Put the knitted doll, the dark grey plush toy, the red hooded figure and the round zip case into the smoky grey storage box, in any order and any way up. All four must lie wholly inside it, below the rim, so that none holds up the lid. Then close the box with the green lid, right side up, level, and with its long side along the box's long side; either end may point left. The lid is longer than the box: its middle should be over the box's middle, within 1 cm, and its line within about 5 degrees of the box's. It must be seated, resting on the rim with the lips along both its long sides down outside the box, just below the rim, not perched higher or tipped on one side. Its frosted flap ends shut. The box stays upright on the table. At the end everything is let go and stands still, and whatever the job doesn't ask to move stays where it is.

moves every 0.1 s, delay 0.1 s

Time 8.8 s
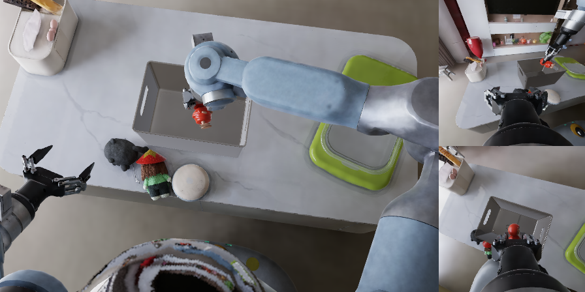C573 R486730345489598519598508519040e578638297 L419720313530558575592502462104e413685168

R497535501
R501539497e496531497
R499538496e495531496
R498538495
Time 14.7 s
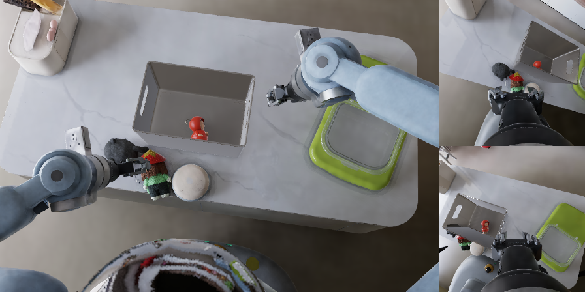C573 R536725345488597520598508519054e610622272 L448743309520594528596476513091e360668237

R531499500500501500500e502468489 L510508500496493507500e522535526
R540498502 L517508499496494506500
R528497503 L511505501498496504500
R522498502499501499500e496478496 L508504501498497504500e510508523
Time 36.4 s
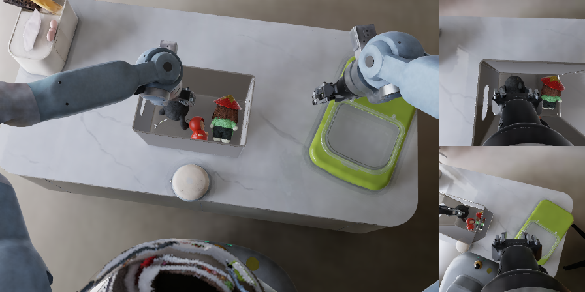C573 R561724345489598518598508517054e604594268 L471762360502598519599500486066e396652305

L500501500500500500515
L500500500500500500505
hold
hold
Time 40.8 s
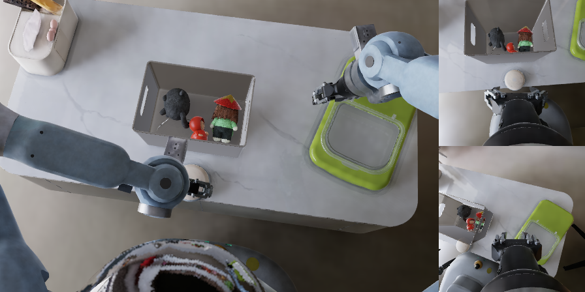C573 R561724345489598518598508517054e604594268 L478749299505598518597499477103e393642306

L500504498e507497505
Le506495504
hold
hold
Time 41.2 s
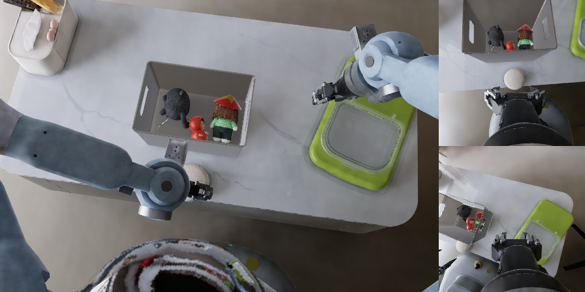C573 R561724345489598518598508517054e604594268 L478750298505598518597499477103e394642307

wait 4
L501515500
L501530500
L499528498
L499528499
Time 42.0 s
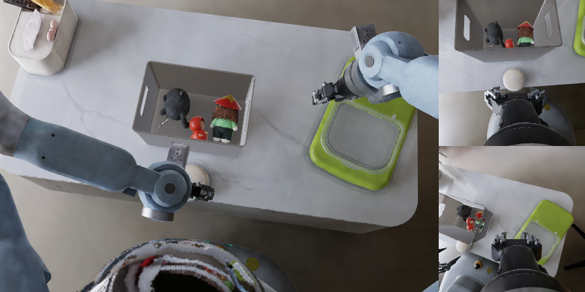C573 R561724345489598518598508517054e604594268 L479757298505598519597499477103e396645307

L502532501
L499527499
L500518505
L502514512
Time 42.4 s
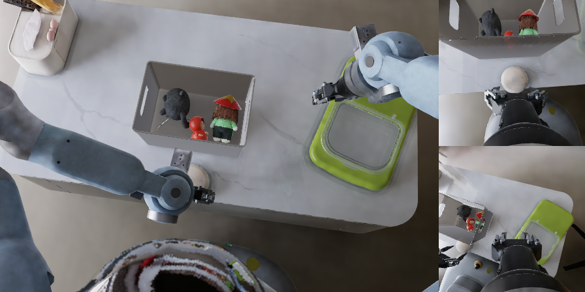C573 R561724345489598518598508517054e604594268 L479767299505598518597499477103e399650307

L503511518e502509499
L503508520e501508498
L502503513500499501460
L500501505500499501460
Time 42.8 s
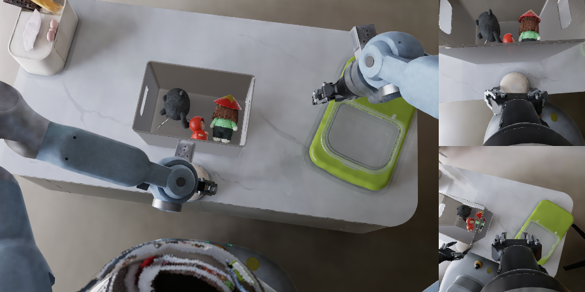C573 R561724345489598518598508517054e604594268 L481770305505598518597499477101e400652307

L500501500500500501460
L500501500500500500460
L500501499500500500460
L500483501
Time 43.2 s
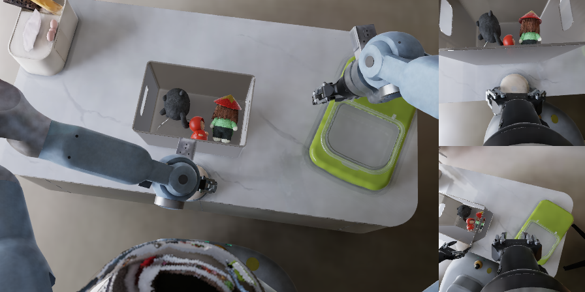C573 R561724345489598518598508517054e604594268 L481771306504598518597500477098e400652308

L500466503
L503452505
L503448504e485480496
L503447503e485480495
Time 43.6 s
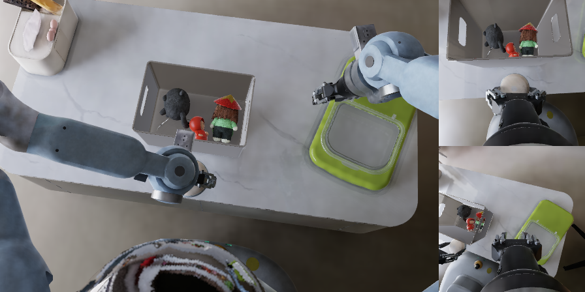C573 R561724345489598518598508517054e604594268 L480758307503598518598501478098e397646307

L503447503
L503447503
L503447504
L502467503
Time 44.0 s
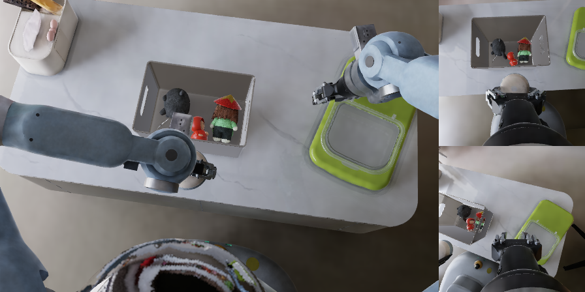C573 R561724345489598518598508517054e604594268 L481737307503598517598500478098e393638306

L502487503
hold
hold
hold
R510505510504503499529 L502495509501502500490
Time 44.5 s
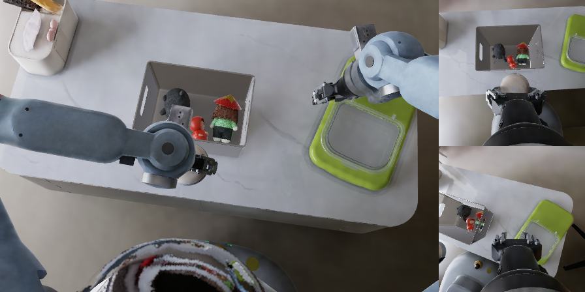C573 R561724345489598518598508517054e604595268 L481732308504598518598500478098e392634306

R520510520507507499529 L505491518502503499490
R527515522507509498521 L508489525503502499490
R528515522506508498506e495504508 L507492526
R527515522506507498500e494504510 L508495527502501499490
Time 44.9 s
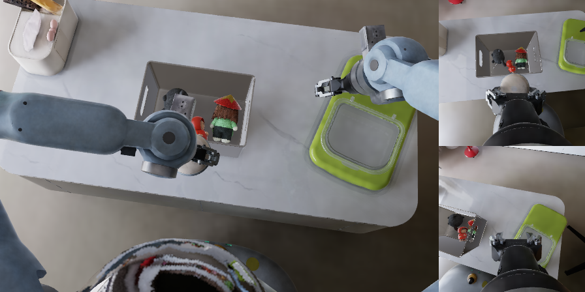C573 R568728353493596528599505509083e605597269 L483729314505598520597500474098e392632306

R529514523506507497500 L508497528
R518510513503505499500 L505498518
R517510514502505499500 L506499518501500499490
R522511520504506499500 L507500521501501499490
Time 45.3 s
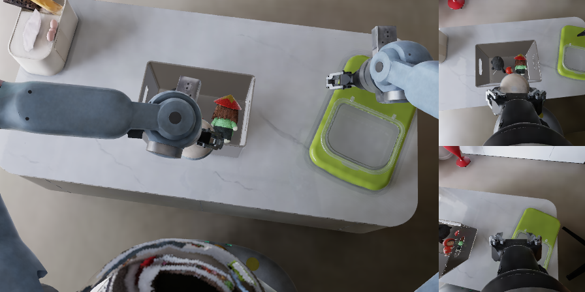C573 R577732361498594534600502501083e604600272 L486728323506597522596499473098e394631307

R527514524505507498500 L507500527502501499490
R517509514503505499500 L505499518
R516509515503505499500 L505500518502501499490
R521510521505506498500 L507500522
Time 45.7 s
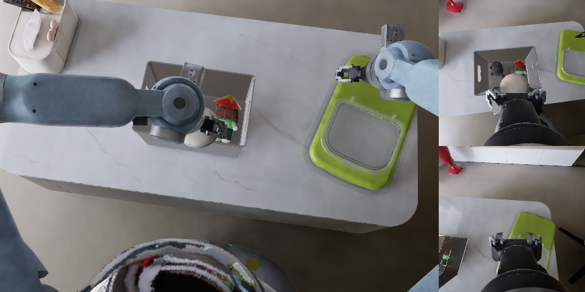C573 R584736367502592539600500494083e604604274 L488728330508597523596499472098e395631308

R527514523505507498500 L507501527502501500490
R516509514503505499500 L505501518
R517509515504505499500 L505507515
R520511521505506499500 L506513517501500499490
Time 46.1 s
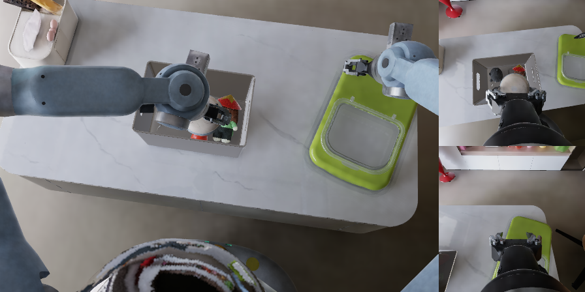C573 R593740376507589545599499485083e603610277 L491728338509596525595499470098e397632309

R527515523505507498500 L506518519
R517509515504504499500e502518503 L502512512
R517508515504505499500e503519501 L501516505e502515500
R523511520505507499500 L501522502e502520499
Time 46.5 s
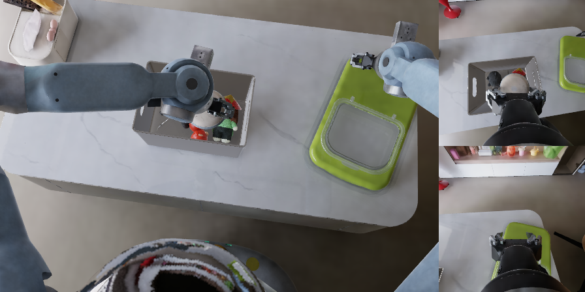C573 R601744383513586550598498478083e602617280 L493733344510596526595498470098e400635310

R527514523506507498500 L501529498
R517509514504504499500 L501517499
R517509515504505499500 L500517499
R521510521507507498500 L500522499
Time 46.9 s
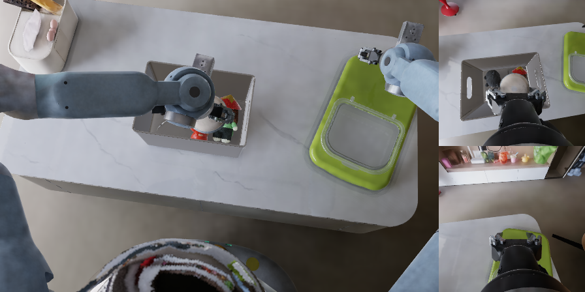C573 R609748390518582554596498471083e601624282 L493741344510596526595498470098e401641310

R524513522507507497500 L499527496
R518510513504504498500e498522502 L499518497
R515506512504504499500e499520501 L500514499e501514498
R515506511504505499500 L501513500e501514498
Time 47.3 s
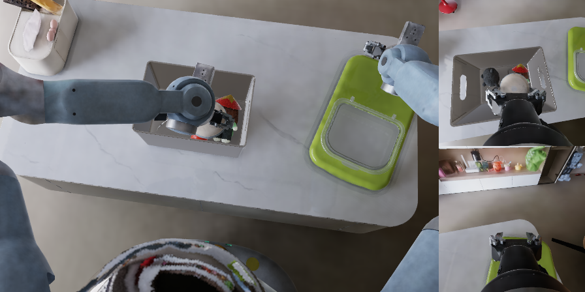C573 R615752397524577559593498465083e598632285 L493748342509596525595499470098e402644310

R514508510504504499500 L500514497
R510506509503502499500 L500510499
R510504507503502499500 L500509500
R508503506502502499500 L500508500
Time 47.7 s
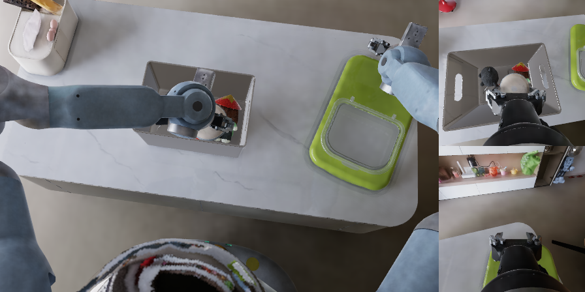C573 R621754401528574562591499460083e597638286 L493753342510596525595498470098e402648310

R506504504501502500500 L500506500
R505503504501502500500 L500505500
R505502504502501499500 L500505500
R504502504 L501506499
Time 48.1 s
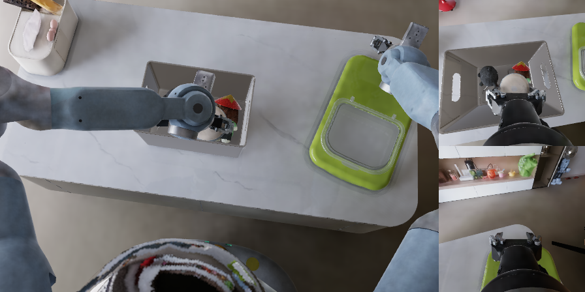C573 R623755403530572563590499457083e595641287 L493755342510596525595498470098e403649310

R504503503501501500500 L501506500
R503502502 L500504500
R501502500 L500502501501500500514
L500501500501500500506
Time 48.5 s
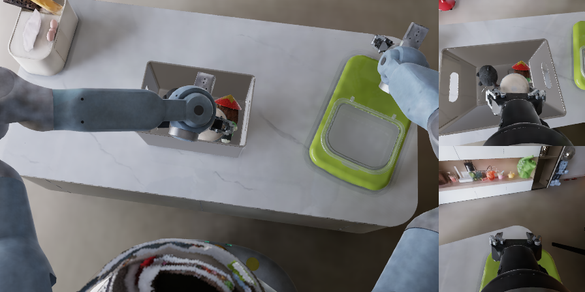C573 R624755405531571563590499457083e594643287 L493757342509596526595499470098e403650310

L500501499500500500505
hold
hold
hold
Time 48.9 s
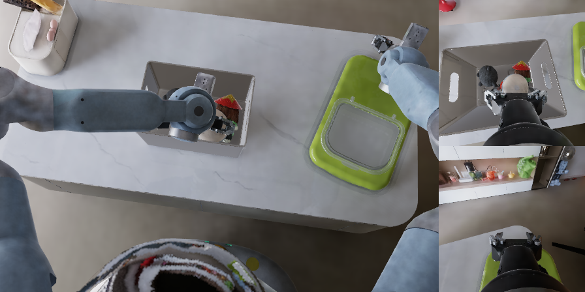C573 R624756405531571563590499457083e594644287 L493757342509596526595499470103e403650310

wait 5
R500512500 L500490501
R500525500 L500480501
R499534499 L500472504
R501532499 L500472504
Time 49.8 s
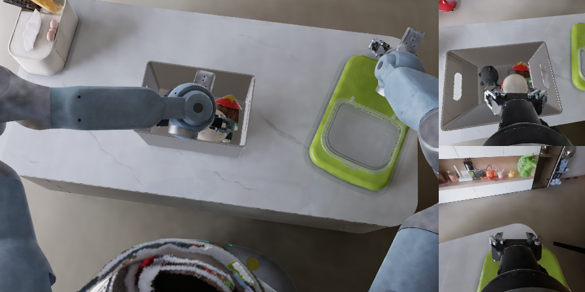C573 R624762405531571563590500457083e592648287 L493752342509596525596499470103e402648310

R495517488499500500500 L500472503
R487505477497498500500 L500472503e493493498
R479499473494495502500 L500473503e493493498
R472501472493494503500e523480487 L500473502
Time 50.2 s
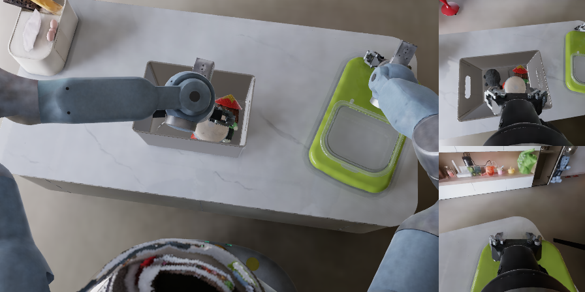C573 R622768399530573562591499458083e593650286 L492742343509596526595499470103e400644309

R472502471492494503500e522484486 L499473502
R471504470492494504500 L498472504
R471502472493493503500 L492475503501501500500
R474501472493493502500 L487477503
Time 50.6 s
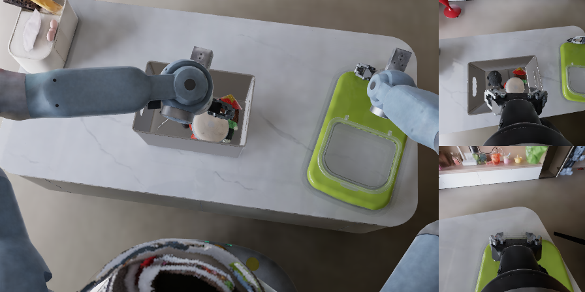C573 R612768388522579557594499465083e601643282 L492732343509596525595499470103e398640309

R475501471493494502500 L482481501502501500500
R475501471493494502500 L482483501
R475501471493493502500e513491488 L479488500
R476501471492493502500e513494487 L477492500500501500500e481487488
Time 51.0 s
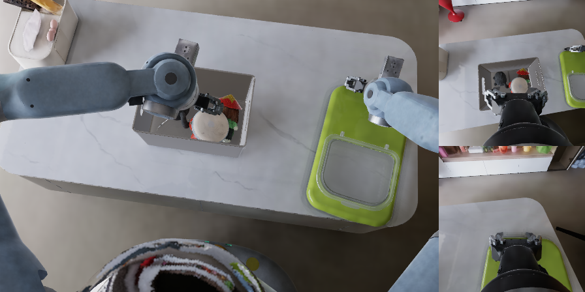C573 R603768377516585551596498473083e605637279 L485726344510596527595499469103e391636305

R475501471493495503500 L475495499e481487487
R474499473493494503500 L474495500
R484484484497494498486 L478496499
R495469495501495493486 L483496499
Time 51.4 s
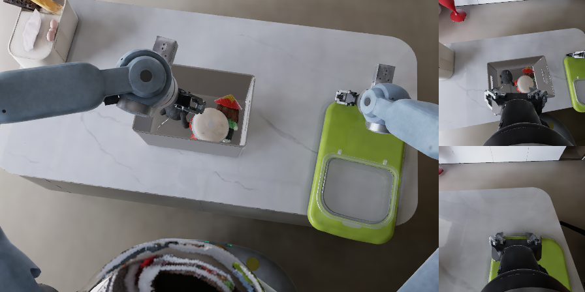C573 R595768366510590543598498481082e609634275 L475724343510596526595499469103e383632299

R497460501503496492489 L485497499500501501500
R496474501502497495500e508490490 L490497500
R495481488503495493500e511494486 L488497501
R496482474503494489500 L484497500e488491489
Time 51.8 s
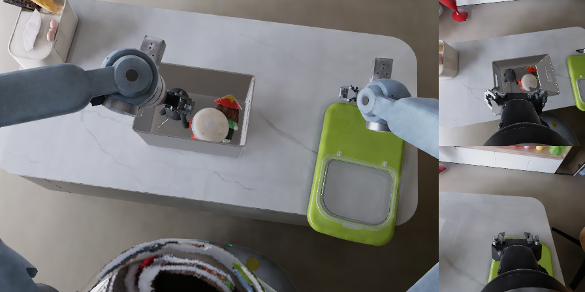C573 R595756366517586547598488486070e611627271 L469723343509596526595500468103e379631296

R491484473502494491500 L483497500e489489489
R489489473503493492500 L484497500
R493493467503493489500 L483497500
R492498461502494490500 L483497500
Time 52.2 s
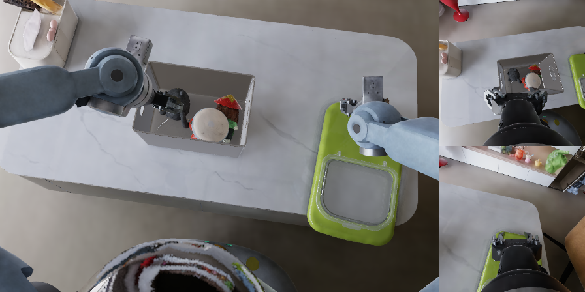C573 R594750356526581553596474493070e615625266 L463723343509596526595500468103e375629291

R490496463503494490500e509507487 L484496500
R493496462503494489500e509511486 L483497500
R490500463502494491500 L484497500e491491488
R490500464503494491500 L484497499e491490488
